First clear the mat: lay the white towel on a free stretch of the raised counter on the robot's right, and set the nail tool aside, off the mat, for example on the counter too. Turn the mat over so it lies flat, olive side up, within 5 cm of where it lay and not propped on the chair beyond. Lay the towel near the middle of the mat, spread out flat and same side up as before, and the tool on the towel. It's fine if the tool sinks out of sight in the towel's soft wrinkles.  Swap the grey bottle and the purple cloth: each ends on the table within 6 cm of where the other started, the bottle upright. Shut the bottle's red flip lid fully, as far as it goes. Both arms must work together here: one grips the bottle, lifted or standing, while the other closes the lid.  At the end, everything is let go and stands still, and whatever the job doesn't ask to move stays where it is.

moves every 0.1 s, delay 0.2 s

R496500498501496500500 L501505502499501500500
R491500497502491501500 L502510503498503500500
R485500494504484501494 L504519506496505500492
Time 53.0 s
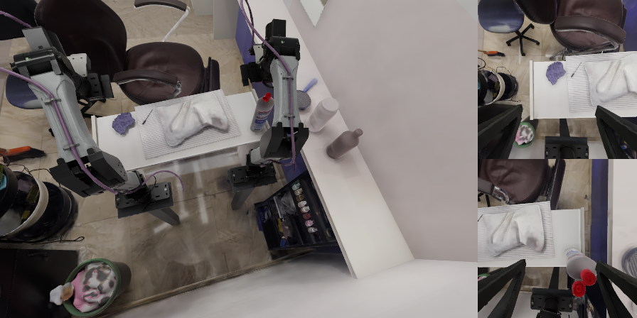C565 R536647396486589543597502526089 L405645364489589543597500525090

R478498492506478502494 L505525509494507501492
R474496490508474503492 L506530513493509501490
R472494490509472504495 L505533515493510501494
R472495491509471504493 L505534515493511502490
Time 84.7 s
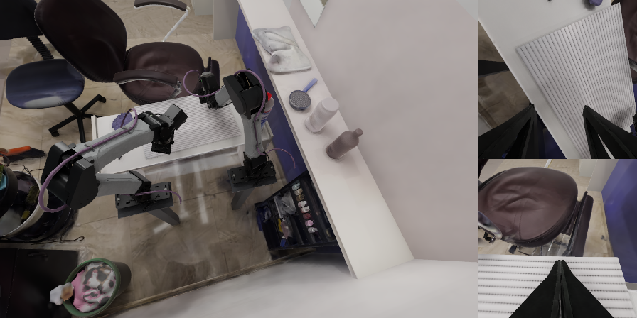C565 R486713435474564572594500534000 L449695351481592534513468594059

R500510500
R499506502
R498504503
R498504502
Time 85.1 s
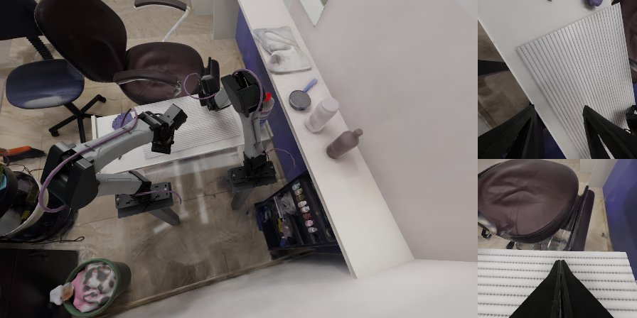C565 R486718434474565571594499534000 L449695351481592534513468594059

R499507501
R500510500
R501513499
R501515497
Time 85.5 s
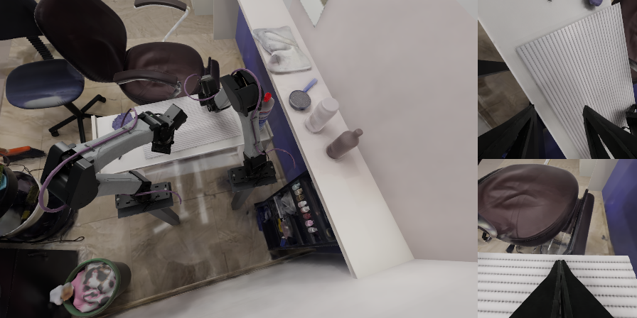C565 R485718435473563573594500534000 L449695351481592534513468594059

R502515496
R503514495497500499500
R503512495496500498500
R503512494496500498500
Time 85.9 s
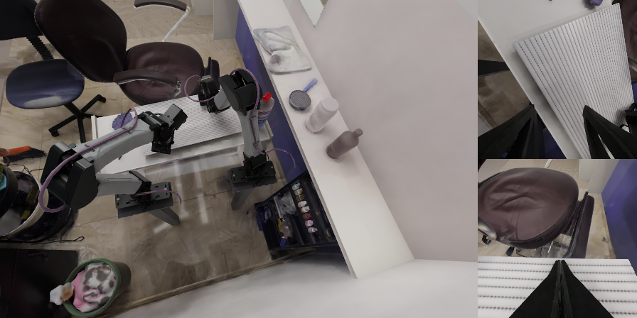C565 R485718436473561575594500534000 L450695351481592534513468594059

R503512494496500498500
R503512494496500498500
R503512494496499498500
R503511494496499498500
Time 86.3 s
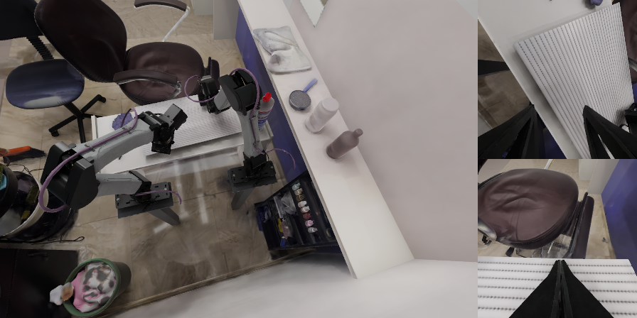C565 R485718436473560575594500534000 L450695351482592534513468594059

R503510495496499498500
R503509495496500498500
R503509495496500498500
R503509495496500498500
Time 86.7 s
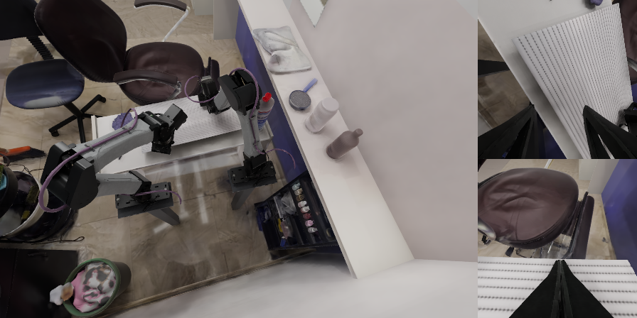C565 R485719436473560575594500534000 L450695351482592534513468594059

R503508495496499498500
R502507496497499499500
R502506496497500499500
R502505496
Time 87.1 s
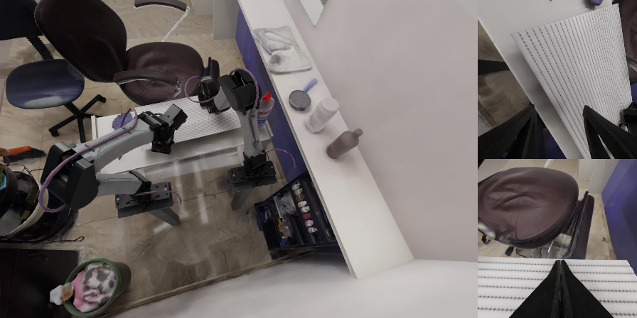C565 R485719436473561575594500534000 L450695351482592534513468594059

R502505497
R502505497
R502505497
R502505497
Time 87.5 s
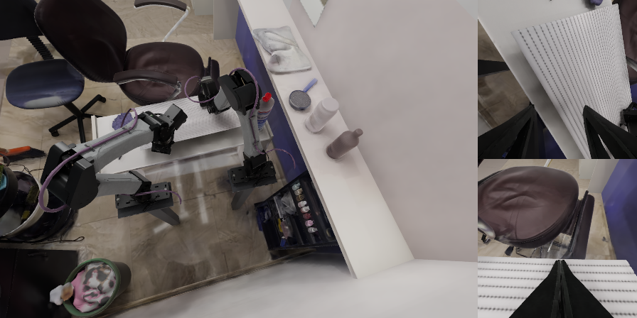C565 R485720436473561574594500534000 L450695351482592534513468594059

R502504497
R502504497
R502504497
R502504497
R501504497
R501504497 L498507503500499500500
R501504497 L496514506501497499500
R502504497 L495519508501496498500
R502504497 L496519510501495498500
R501504497 L498516511501497498500
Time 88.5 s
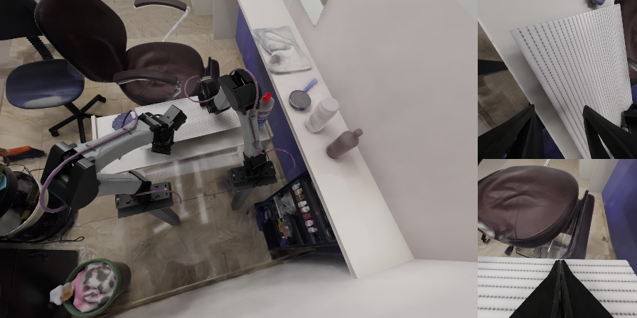C565 R485720436473561574594500534000 L449698351481592533511468594059

R501504497 L500512511502498498500
R501504497 L500510509502498498500
R502504497 L500509508
R502504497 L499509507501498499500
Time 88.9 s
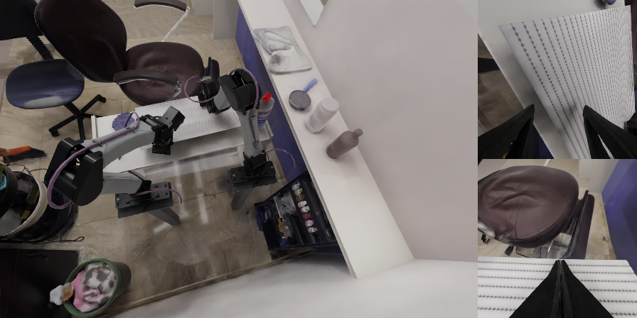C565 R485720436473561574594500534000 L447703353481592533506467594059

R502504497 L498510506
R501504497 L498509506
R501504497 L499507505
R501504497 L500504504
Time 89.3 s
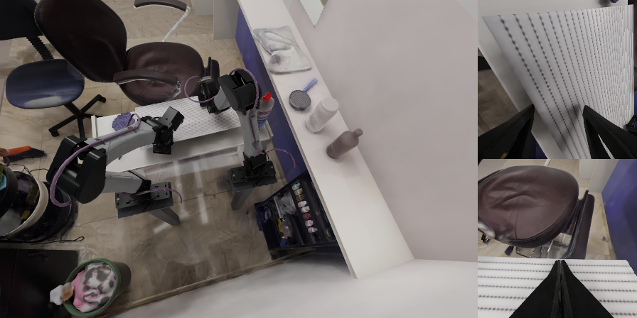C565 R485720436473561574594500534000 L447705355482592534504466594059

R502504497 L500503502
R502504497 L499502501
R502504497 L499503501
R501504497 L499502501
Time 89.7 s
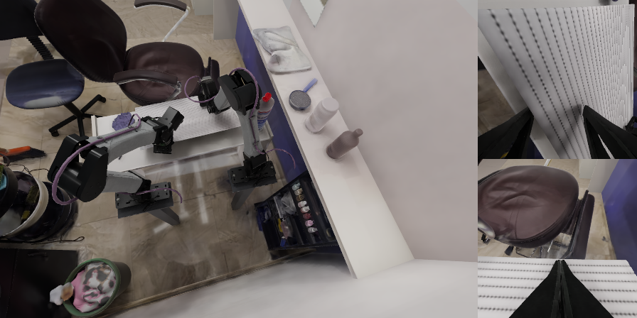C565 R485720436473561574594500534000 L447706356482592535504465594059

R501504497 L499502501
R501504497
R502504497
R502504497
